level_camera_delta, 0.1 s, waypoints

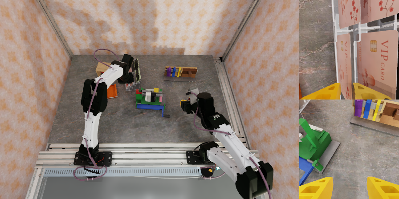R 213 782 438, -29 58 76, 94 1 35, 38. L -143 893 643, 0 95 30, 99 -3 10, 13. Camera 953, 1 87 49, 100 -1 0

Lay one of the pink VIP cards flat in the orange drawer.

R500500500500500499499 L499503502502497504499
